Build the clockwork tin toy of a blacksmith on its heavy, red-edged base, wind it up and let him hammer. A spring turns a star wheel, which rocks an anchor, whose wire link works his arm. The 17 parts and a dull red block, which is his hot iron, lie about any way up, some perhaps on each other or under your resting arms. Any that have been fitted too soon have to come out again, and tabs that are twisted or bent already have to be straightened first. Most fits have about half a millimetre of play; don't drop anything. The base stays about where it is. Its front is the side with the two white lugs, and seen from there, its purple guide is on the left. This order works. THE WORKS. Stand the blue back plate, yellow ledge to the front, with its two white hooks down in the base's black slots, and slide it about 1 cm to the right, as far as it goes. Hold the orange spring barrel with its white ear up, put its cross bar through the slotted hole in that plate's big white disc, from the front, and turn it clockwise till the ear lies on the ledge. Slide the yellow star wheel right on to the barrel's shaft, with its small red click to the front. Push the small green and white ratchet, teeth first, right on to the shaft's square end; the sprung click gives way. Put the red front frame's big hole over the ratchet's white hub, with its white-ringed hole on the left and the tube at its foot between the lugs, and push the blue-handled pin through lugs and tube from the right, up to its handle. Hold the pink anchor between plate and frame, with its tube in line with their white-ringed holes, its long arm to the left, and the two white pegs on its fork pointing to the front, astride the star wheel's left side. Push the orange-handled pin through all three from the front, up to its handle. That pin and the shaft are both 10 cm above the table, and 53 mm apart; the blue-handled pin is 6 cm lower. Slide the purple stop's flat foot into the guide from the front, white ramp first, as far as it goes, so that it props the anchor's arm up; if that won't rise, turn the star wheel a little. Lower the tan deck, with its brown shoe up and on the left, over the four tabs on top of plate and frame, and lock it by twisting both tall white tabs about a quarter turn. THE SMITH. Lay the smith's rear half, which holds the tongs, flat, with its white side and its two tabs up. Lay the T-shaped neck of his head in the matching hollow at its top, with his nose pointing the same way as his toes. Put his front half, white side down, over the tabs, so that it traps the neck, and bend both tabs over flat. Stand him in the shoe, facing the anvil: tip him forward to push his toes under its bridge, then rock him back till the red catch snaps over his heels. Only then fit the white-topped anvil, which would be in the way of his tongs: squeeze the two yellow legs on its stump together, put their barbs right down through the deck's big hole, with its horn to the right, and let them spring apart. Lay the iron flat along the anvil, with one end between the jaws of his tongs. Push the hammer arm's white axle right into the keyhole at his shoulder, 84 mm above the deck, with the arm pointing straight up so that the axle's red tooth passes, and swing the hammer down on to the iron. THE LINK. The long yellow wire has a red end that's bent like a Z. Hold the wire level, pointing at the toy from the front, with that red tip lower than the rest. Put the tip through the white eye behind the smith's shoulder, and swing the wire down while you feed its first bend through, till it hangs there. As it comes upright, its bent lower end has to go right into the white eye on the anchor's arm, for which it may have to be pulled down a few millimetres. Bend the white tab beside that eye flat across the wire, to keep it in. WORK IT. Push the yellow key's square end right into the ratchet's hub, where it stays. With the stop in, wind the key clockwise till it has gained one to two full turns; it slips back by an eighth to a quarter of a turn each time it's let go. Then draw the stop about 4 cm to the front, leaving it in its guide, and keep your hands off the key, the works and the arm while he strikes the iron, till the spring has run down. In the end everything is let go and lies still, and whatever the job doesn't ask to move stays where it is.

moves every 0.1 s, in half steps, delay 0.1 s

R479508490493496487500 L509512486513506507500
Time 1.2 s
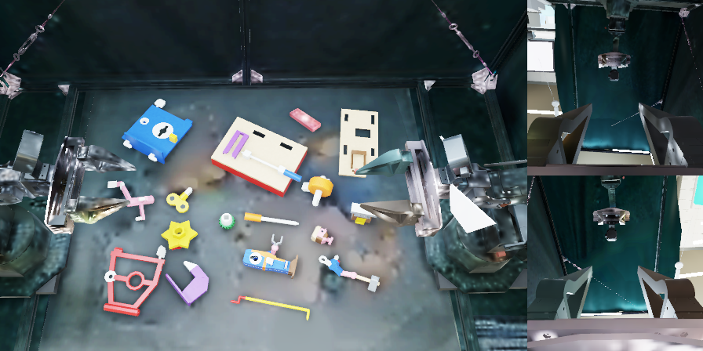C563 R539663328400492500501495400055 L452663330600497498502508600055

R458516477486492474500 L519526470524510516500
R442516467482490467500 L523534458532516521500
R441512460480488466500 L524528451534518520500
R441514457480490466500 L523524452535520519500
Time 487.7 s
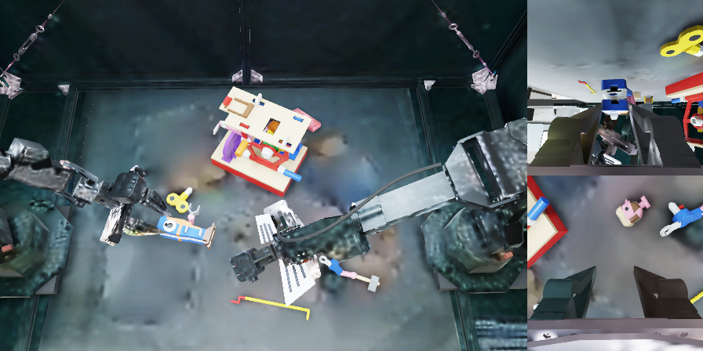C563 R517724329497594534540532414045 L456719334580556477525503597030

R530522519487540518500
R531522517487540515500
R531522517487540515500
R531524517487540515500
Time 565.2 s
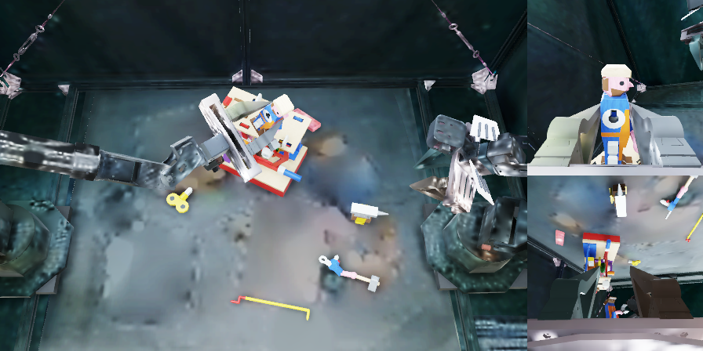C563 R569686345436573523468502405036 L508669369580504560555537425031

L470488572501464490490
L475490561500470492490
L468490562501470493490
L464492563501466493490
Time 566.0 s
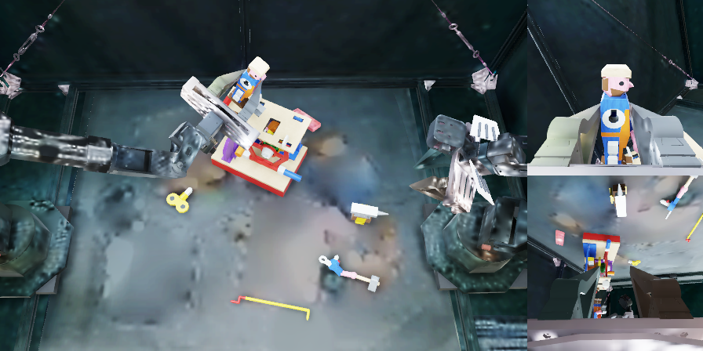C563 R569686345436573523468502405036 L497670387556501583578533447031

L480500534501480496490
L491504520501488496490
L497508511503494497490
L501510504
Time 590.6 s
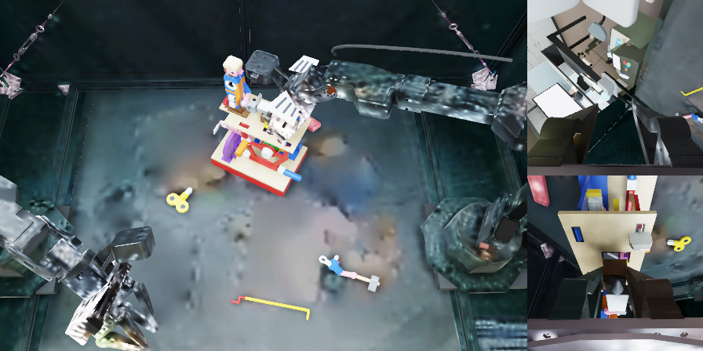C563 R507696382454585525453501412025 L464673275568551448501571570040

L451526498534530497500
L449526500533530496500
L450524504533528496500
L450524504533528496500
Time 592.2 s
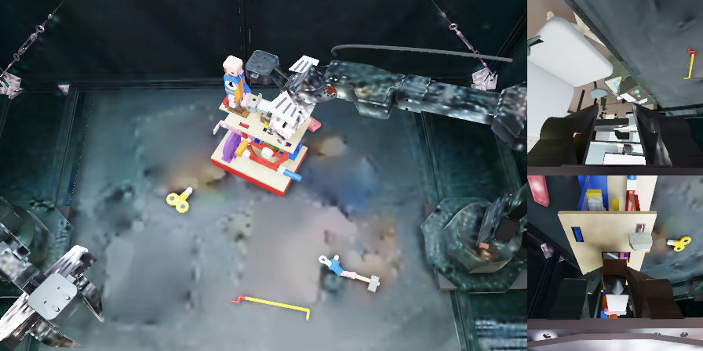C563 R507696382454585525453501412025 L439680278548575455558512581040

L479518510516510502500
L480518511516512502500
L484518507510508501500
L491516506
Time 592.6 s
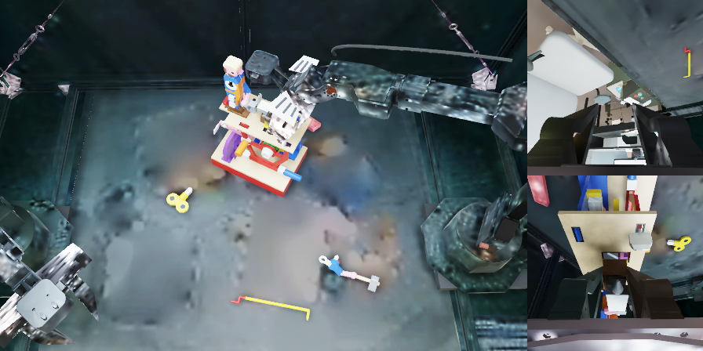C563 R507696382454585525453501412025 L437681279546578457563505577040

L494516503
L494514503
L494514503
L494514503
L496510501
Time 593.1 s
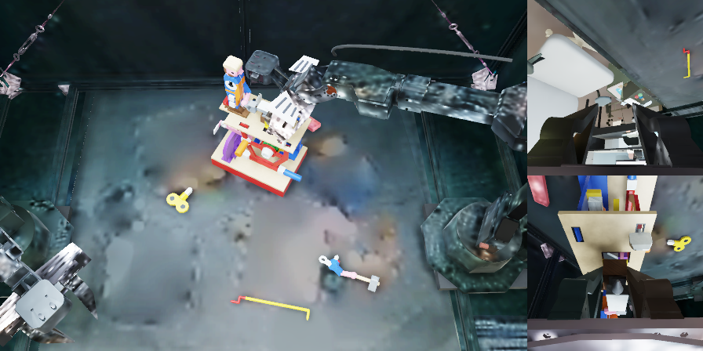C563 R507696382454585525453501412025 L436682279546578458564504577040

L497506500
L497504500
hold
hold
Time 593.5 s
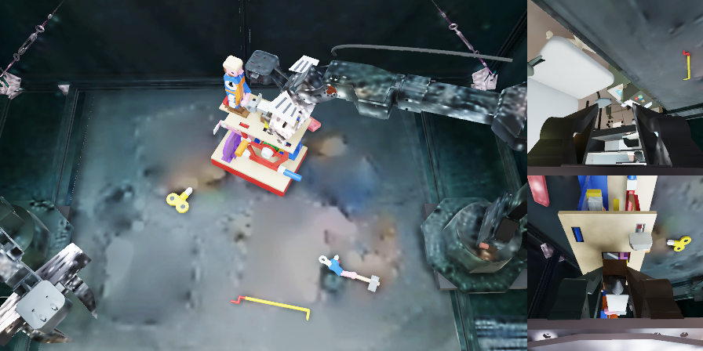C563 R507696382454585525453501412025 L436682279545579458564504577040

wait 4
R500502500506504497490
R500502500511506494490
R499500499510504496490
R497500497
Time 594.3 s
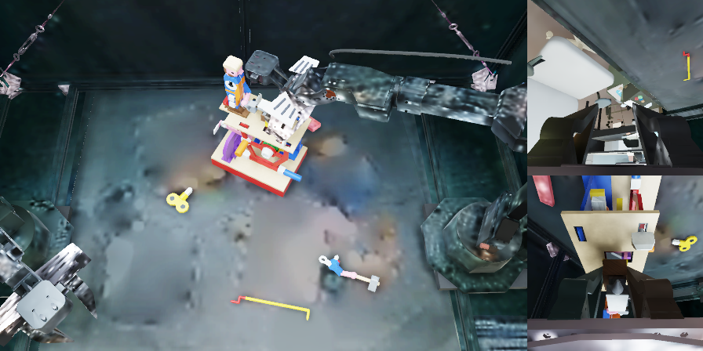C563 R507695382456585529451505413025 L436683279545579458564504577040

hold
hold
hold
hold
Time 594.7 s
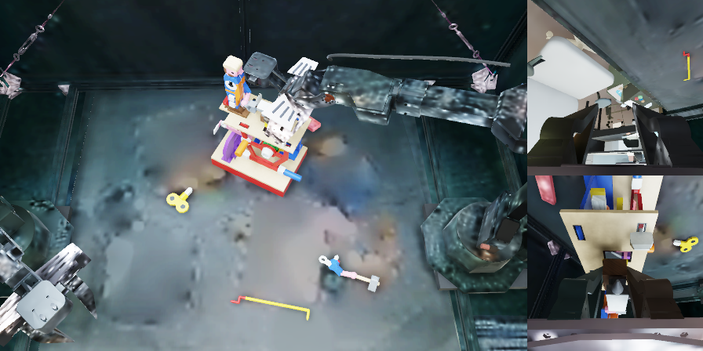C563 R507695382456584531451506413025 L436683279545579458564504577040

R499506499
R499510499500502500490
R499512499
R500512497
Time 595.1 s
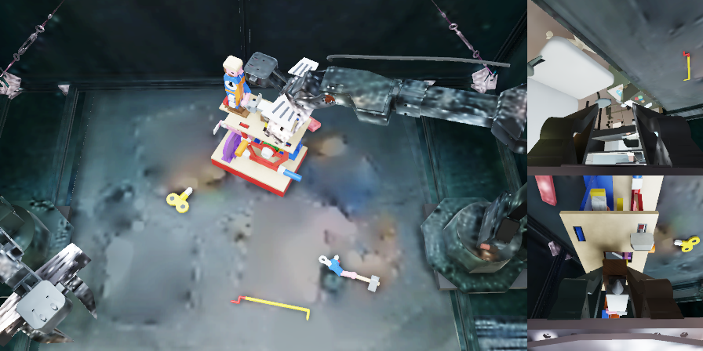C563 R507696382456584531450506413025 L436683279545579458564504577040

R500512497
R500510497
R497508497
R496510499
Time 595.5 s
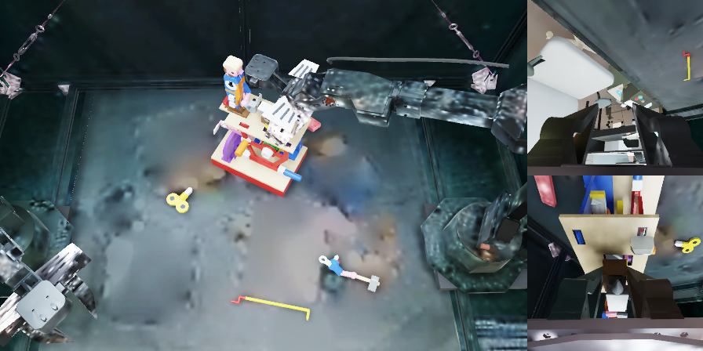C563 R507697382456584532450507414025 L436683279545579458564504577040

R497510497
R500512497
R500512497
R496512499
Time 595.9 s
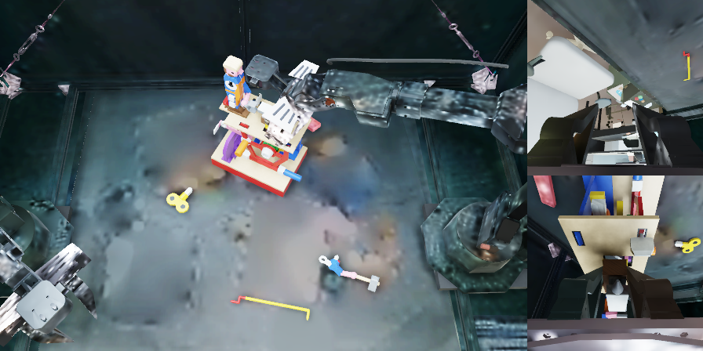C563 R507697382456584532450506414025 L436683279545579458564504577040

R496512499
R497512497
R499512499
R499512499
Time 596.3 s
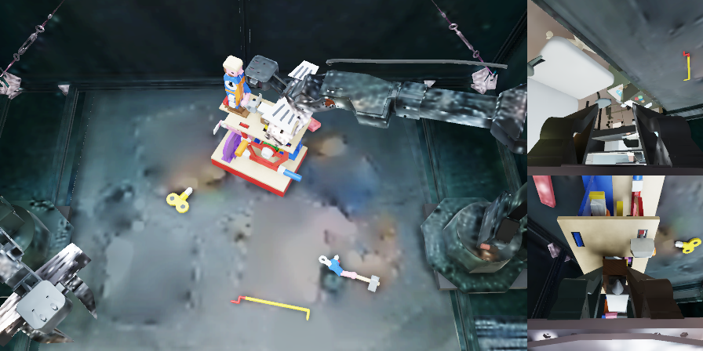C563 R507698382456584532450506414025 L436683279545579458564504577040

R499510499
R499510499
R499510499
R500508497
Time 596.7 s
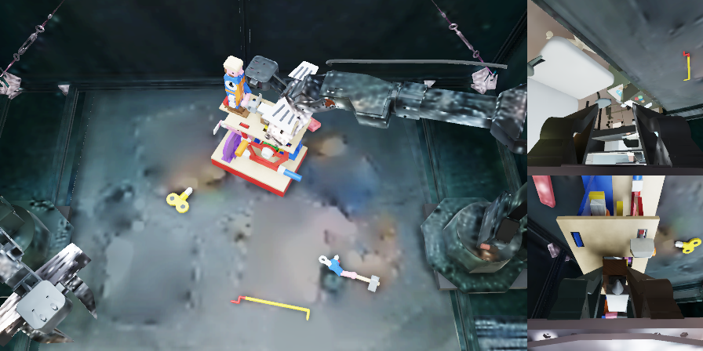C563 R507698382456584532450506414025 L436683279545579458564504577040

R500508497
R501508499
R501508499
R500508497
R501508499
R500506497
R500506497
R501508499
R501506499
R501508499
R500502497
R500494497
R501488499
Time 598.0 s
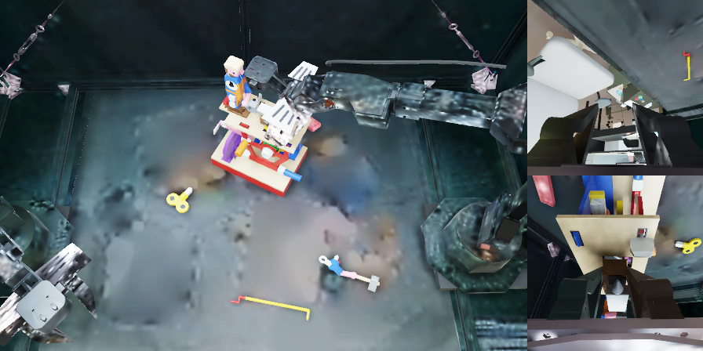C563 R507698382456584532450507413025 L436683279545579458564504577040

R500482500
R499482499
R496484501
R494484503
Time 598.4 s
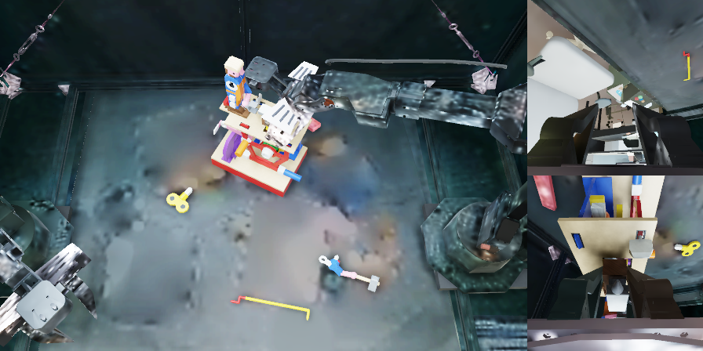C563 R508698382458585531450507414025 L436683279545579458564504577040

R494484503
R494484503
R496484501
R494484503
R496486504
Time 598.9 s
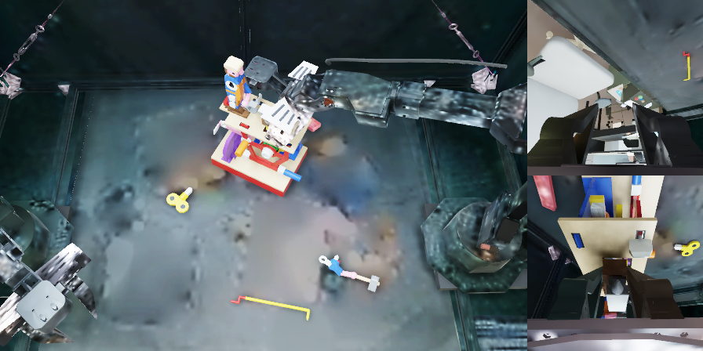C563 R508697382458585531450507414025 L436683279545579458564504577040

R496488501
R499492501
R500494500
R500494500
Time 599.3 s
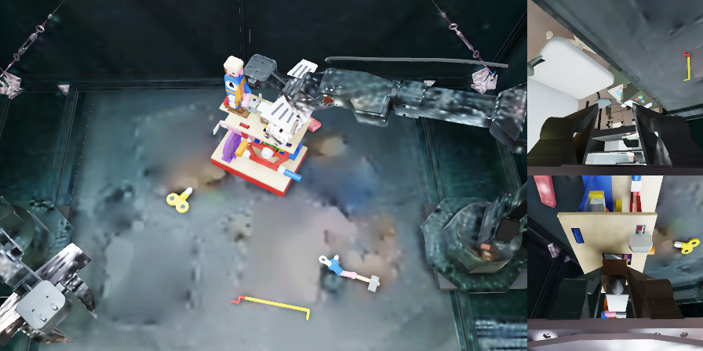C563 R507696382457585531450507413025 L436683279545579458564504577040

hold
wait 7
R500506503
R499510504500500503490
R500508506
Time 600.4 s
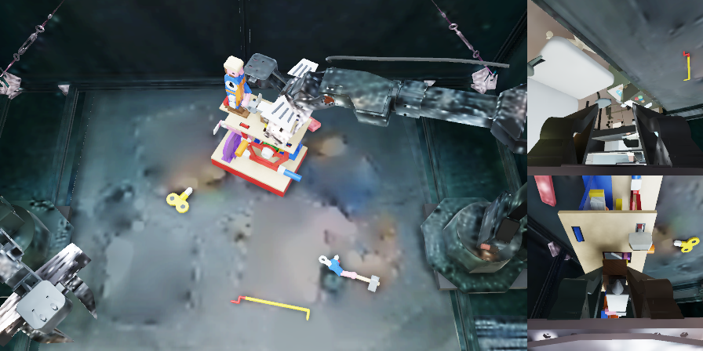C563 R507696382456584531450506413025 L436683279545579458564504577040

R503512503
R510516501
R514518500
R514518500
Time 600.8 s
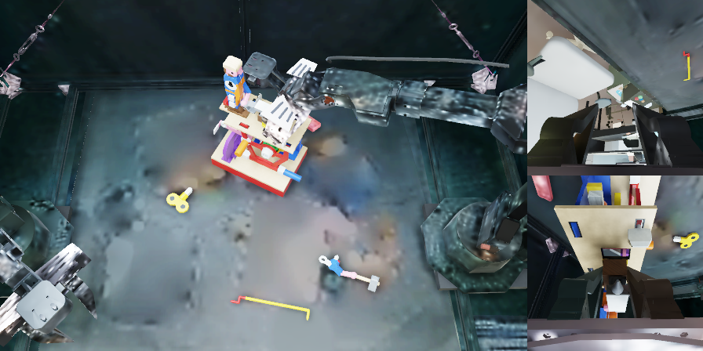C563 R506695382454583532451506413025 L436683279545579458564504577040

R513518502
R508516503
R507516504
R507516504
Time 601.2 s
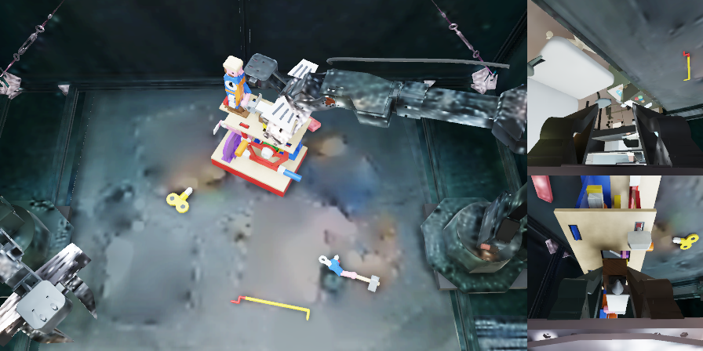C563 R506696382454583532451506413025 L436683279545579458564504577040

R507518504
R508518503
R511518500
R513520502
R510520501
R507520504
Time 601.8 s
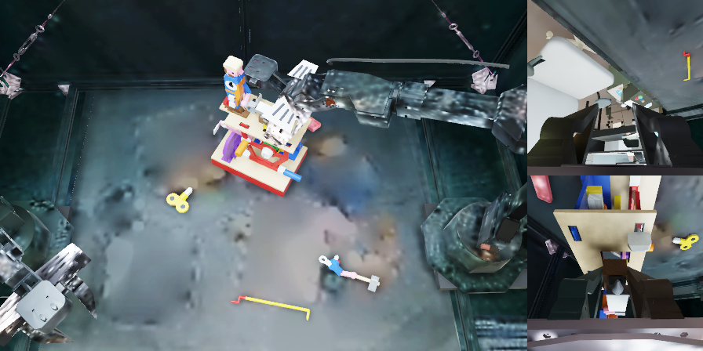C563 R506696382454583532451506413025 L436683279545579458564504577040

R504520504
R507522504
R510524501
R510524501
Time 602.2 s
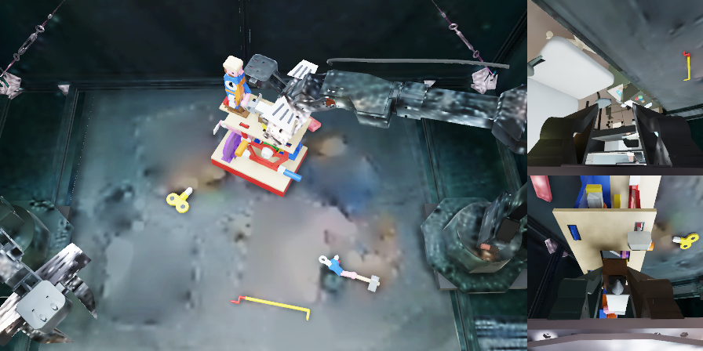C563 R506696382453583532451506413025 L436683279545579458564504577040

R511524503
R510522501
R510522501
R508518503
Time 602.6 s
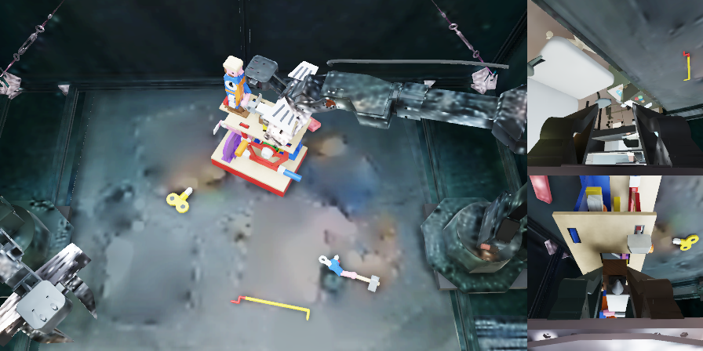C563 R506697382454583531451506413025 L436683279545579458564504577040

R506512503
R503508503
R501504504
R501504501
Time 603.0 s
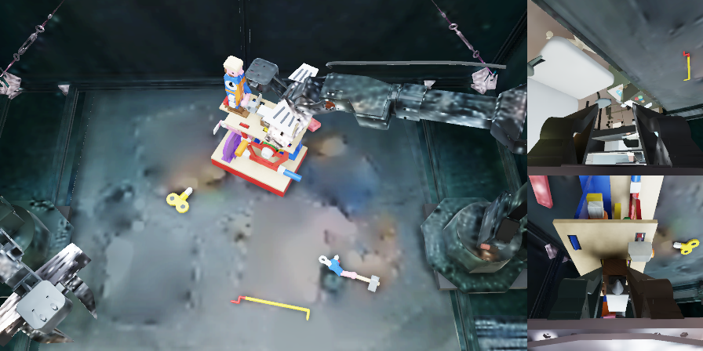C563 R507699382455584531451506413025 L436683279545579458564504577040

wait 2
R501504501500498500490
R501508499500494500490
R501512499500496500490
R501514499
R500518500500508497490
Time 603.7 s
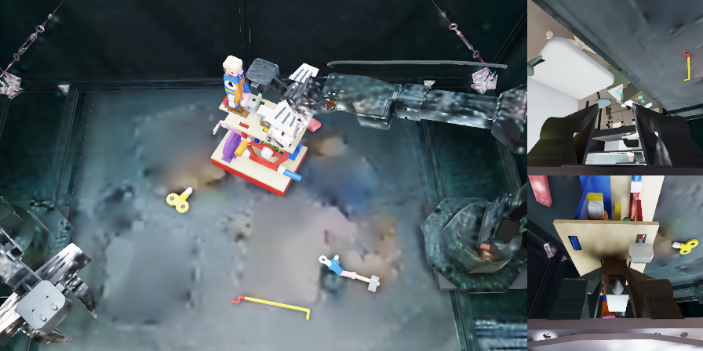C563 R507699382454583531452506412025 L436683279545579458564504577040

R499518501500512497490
R500518500500504497490
R500520500500494497490
R500520500499494496490
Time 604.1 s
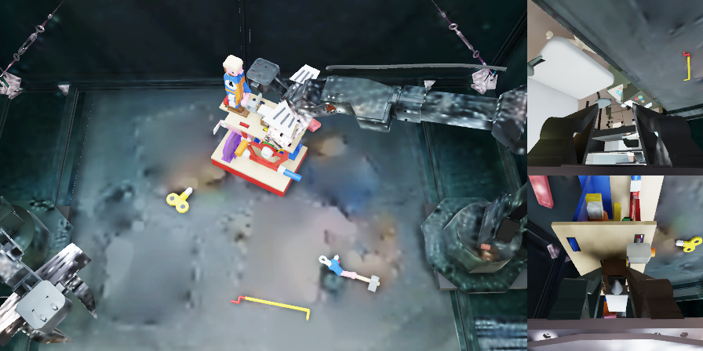C563 R507699382454583533449506414025 L436683279545579458564504577040

R501520501
R501520501
R500520500
R500520500
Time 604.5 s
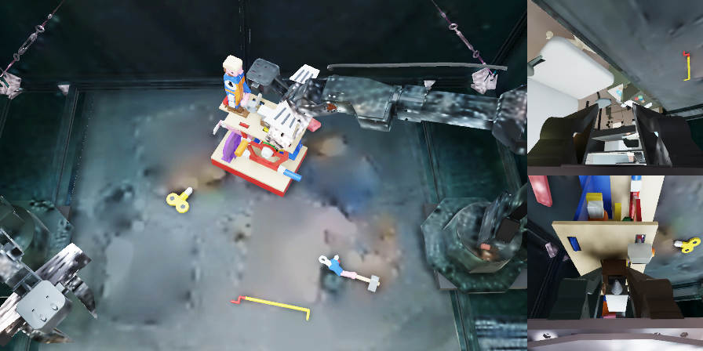C563 R507699382454583532450506413025 L436683279545579458564504577040

R500520500
R500520500
R500520500
R500520500
R500520500
R500520500
R500520500
R500520500
R500520500
R500520500
R500520500
R500520500
R500520500
R500520500
R501516499499496496490
R501512496499490496490
R501514499499498496490
R501508501499508499490
R499510501499512499490
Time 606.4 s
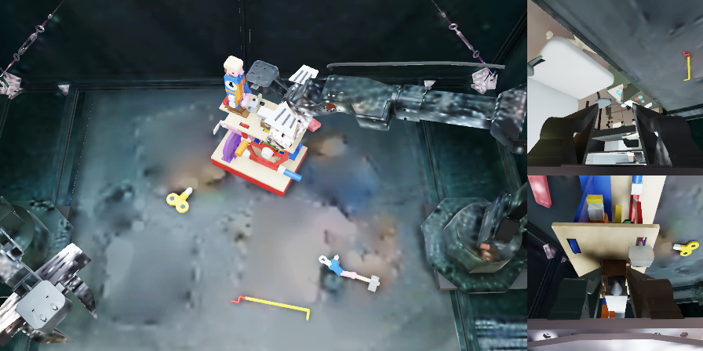C563 R507700382454583531451506413025 L436683279545579458564504577040

R497512500500512497490
R497514497500506497490
R496512496499498499490
R499514496499490499490
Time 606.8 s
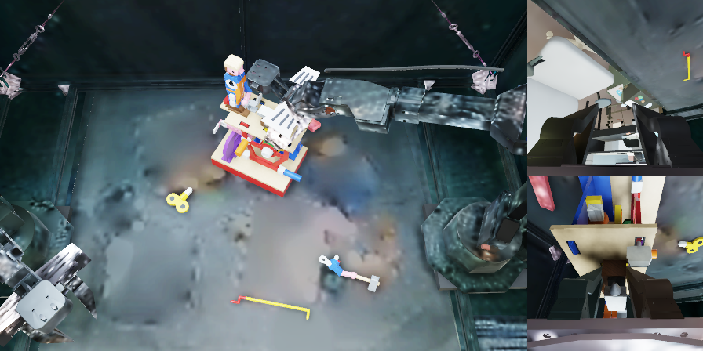C563 R507700382456583534447506415025 L436683279545579458564504577040

R503514500499484499490
R501514501499492499490
R501516499497502497490
R501516499
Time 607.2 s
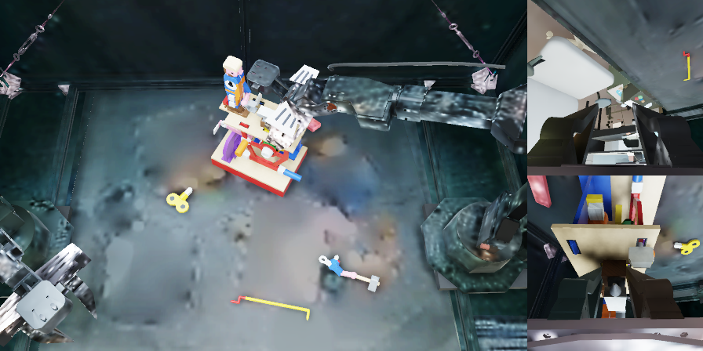C563 R507700382453583531451506413025 L436683279545579458564504577040

R500516497
R500514497
R500514497
R501514496
R501514496
R499512496
R499512496
R501514496
R501514496
R501514496
R501516496
R501516496
R501516496
R499512496
R499514496
R500508497
R500502500500500500490
hold
R500504500
R500504500
R500504500
R500504500
R500504500
R500504500
R500504500
R500504500
R500504500
R500504500
R500504500
R500504500
R500502500500500500519
R500500500500500500519
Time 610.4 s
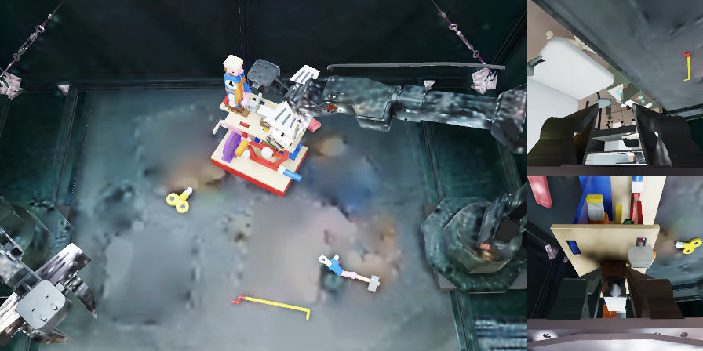C563 R507700382454583532450506413026 L436683279545579458564504577040

R500502500499502499516
R500504497
R497502494
R496502493
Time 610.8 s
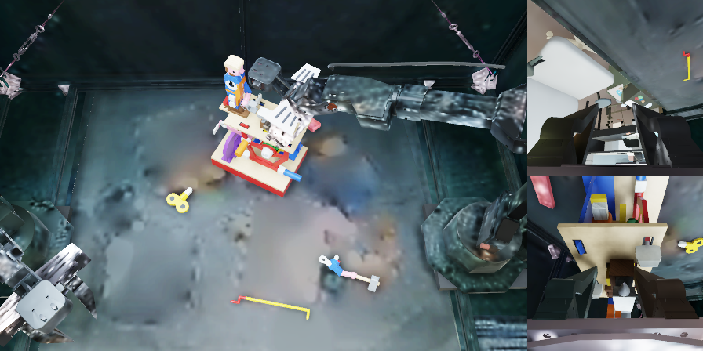C563 R507700383454583533449506414042 L436683279545579458564504577040

R496500493
R497500494
R499500496
R496500496
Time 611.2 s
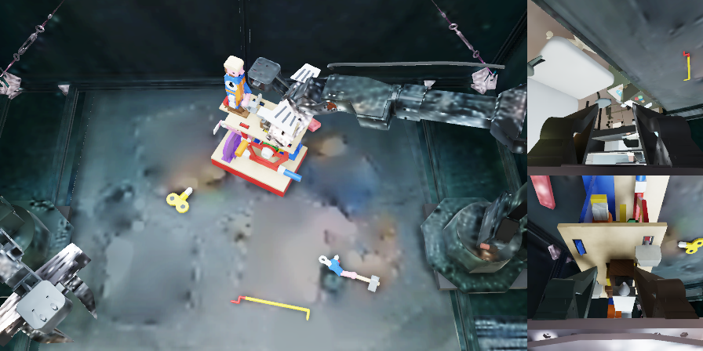C563 R507700383455583533449506414042 L436683279545579458564504577040

R496500496
R497500494
R499500496
R499500496
R499500496
R499500496
R499500496
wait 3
R509480489
R521462482
R536432473
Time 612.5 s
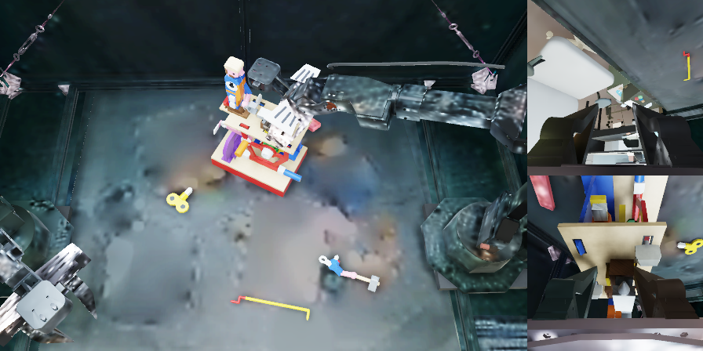C563 R508700383455583532449506414042 L436683279545579458564504577040

R545406472
R559428503501502501500
R569458536500506497500
R567482554500508494500
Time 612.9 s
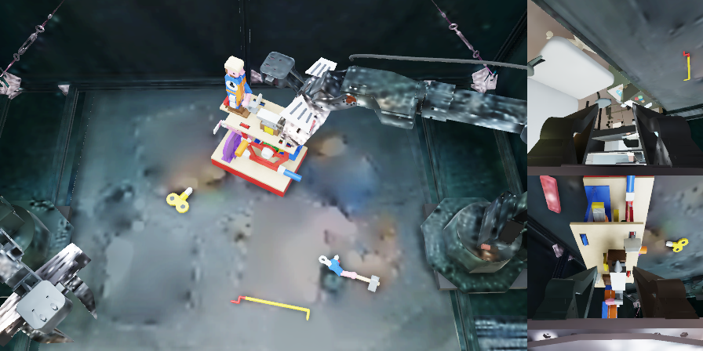C563 R515690378456585530450505413042 L436683279545579458564504577040

R573498566499512493500
R572506564499510493500
R573510566499510493500
R556504549501510496500
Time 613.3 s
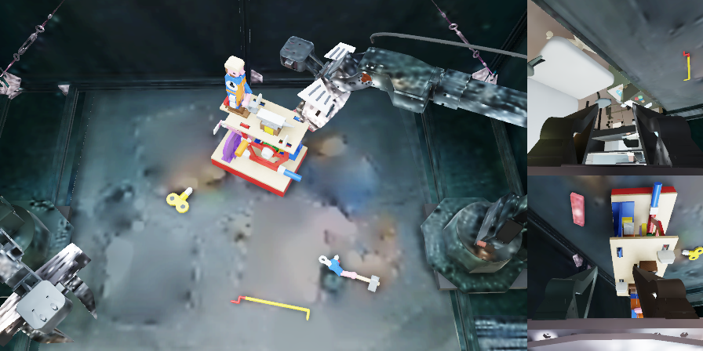C563 R525691386462588530447506415042 L436683279545579458564504577040

R558504544500510497500
R565508546499508496500
R579512554497510494500
R562506546499510496500
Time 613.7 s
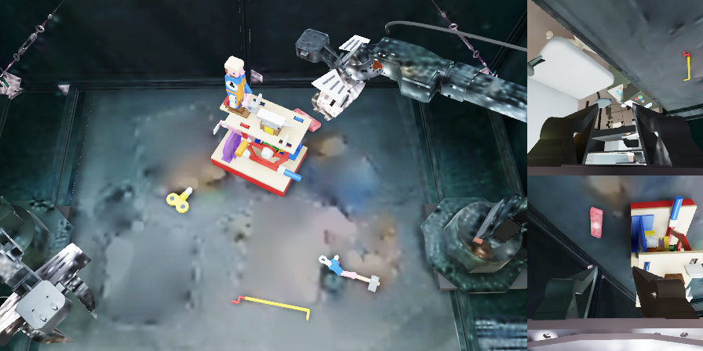C563 R534694393466590529444506417042 L436683279545579458564504577040

R561506539497508497500
R566512539496508496500
R579516546494510494500
R562508537497510497500
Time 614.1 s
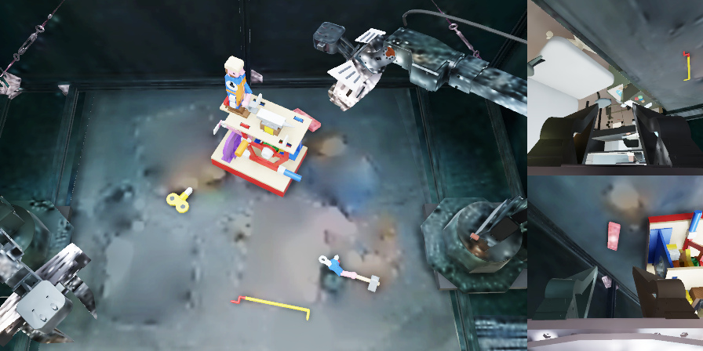C563 R542697398469591527442505418042 L436683279545579458564504577040

R541528536494512497500
R522550540493512496500
R519556543492510494500
R500554537494510497500
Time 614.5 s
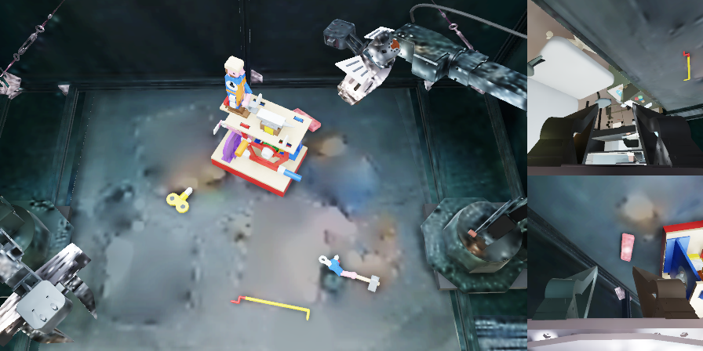C563 R549703404474594524437502422042 L436683279545579458564504577040

R476552530496508499500
R457552528499508499500
R464528521
R463528517503502500500
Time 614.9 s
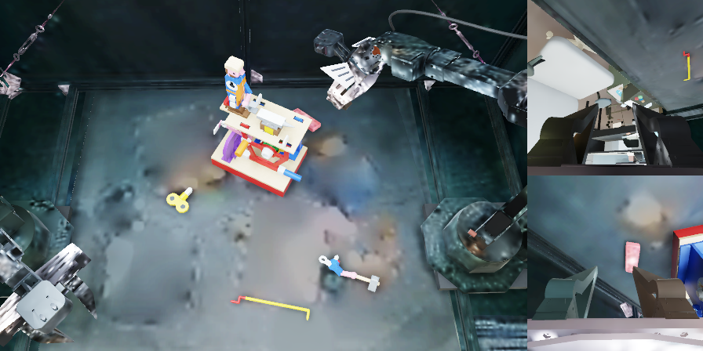C563 R545715407478595520434500425042 L436683279545579458564504577040

R457534517503502500500
R455538517501502499500
R463526514
R472520514504502501500
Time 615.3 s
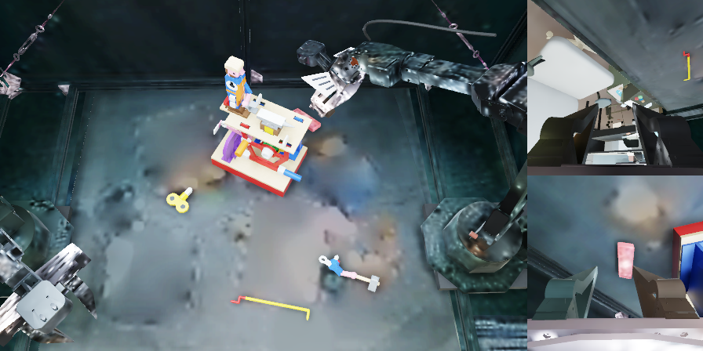C563 R538723408480596518433500426042 L436683279545579458564504577040

R477514514504504501500
R479512513
R482506513
R484500513
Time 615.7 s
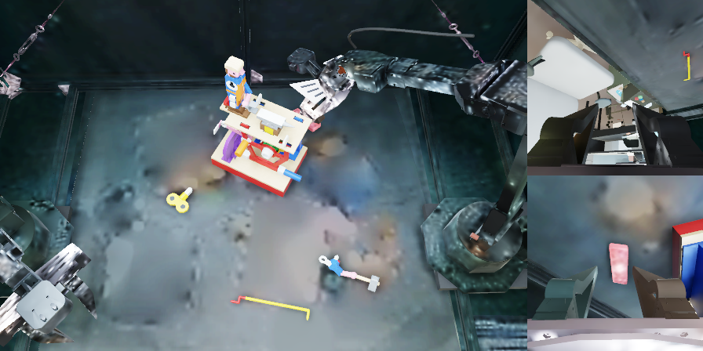C563 R534729407481596518432500427042 L436683279545579458564504577040

R486498514
R487496515
R489496514503502503500
R489496514
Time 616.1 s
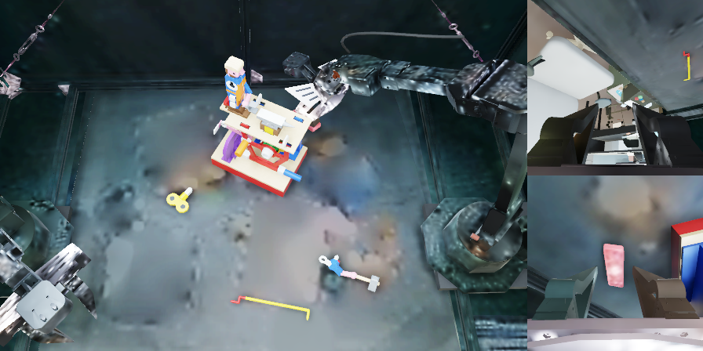C563 R532731407481597518432500427042 L436683279545579458564504577040

R490494513
R493488513
R494484514
R497482514
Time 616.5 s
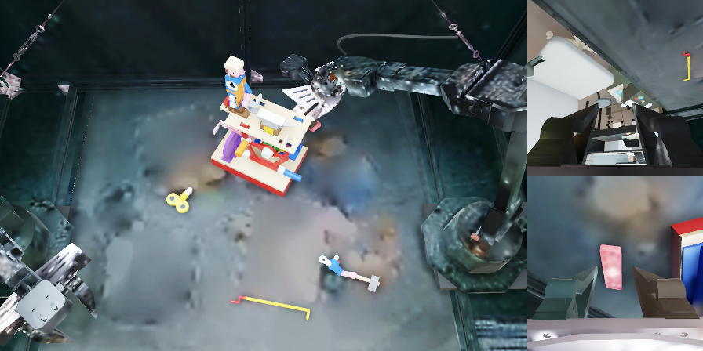C563 R531733407481597517431500427042 L436683279545579458564504577040

R497482514
R498486513
R501488510
R499488507
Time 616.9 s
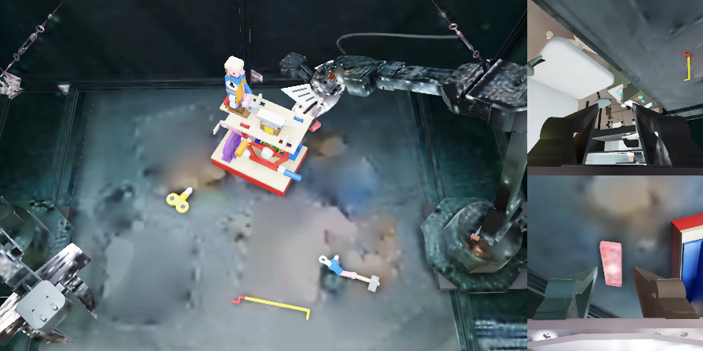C563 R530732408480596518431500427042 L436683279545579458564504577040

R501490504
R501492504
R501494504
R503498503
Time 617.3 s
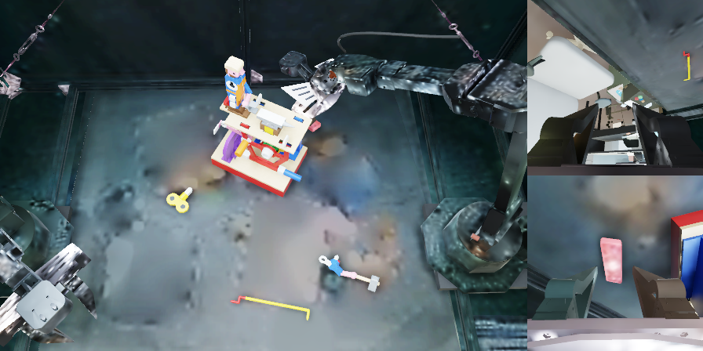C563 R530731408480596519431500427042 L436683279545579458564504577040

R503500503
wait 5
R497516503
R496526504
R494534506
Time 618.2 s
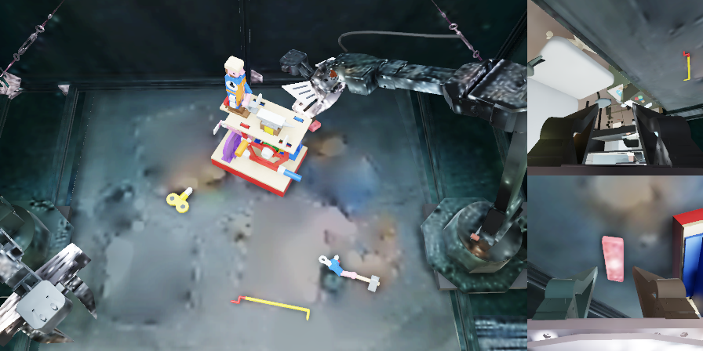C563 R530731409479596520431500428042 L436683279545579458564504577040

R496538504
R497532503
R497528503
R497528503
